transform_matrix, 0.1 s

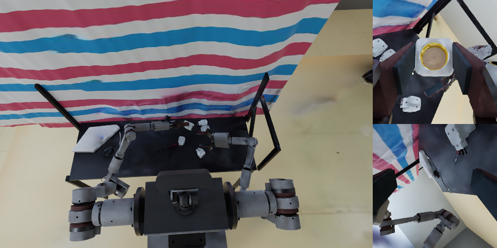R 423 -102 161, 27 88 -39, -58 -17 -80, 77. L 479 -25 271, 20 -93 -30, -61 -36 71, 36. Camera -92 0 1314, 48 -3 -88, -6 -100 0
right matrix: 0.769 -0.581 0.267 0.423 -0.438 -0.174 0.882 -0.102 -0.465 -0.795 -0.389 0.161; gripper: 0.077
left matrix: 0.771 -0.605 0.200 0.479 -0.040 -0.359 -0.932 -0.025 0.636 0.711 -0.301 0.271; gripper: 0.036

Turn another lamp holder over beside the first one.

right matrix: 0.606 -0.708 0.363 0.438 -0.439 0.082 0.895 -0.136 -0.663 -0.702 -0.261 0.166; gripper: 0.078
left matrix: 0.772 -0.603 0.200 0.479 -0.043 -0.363 -0.931 -0.024 0.634 0.711 -0.306 0.268; gripper: 0.000
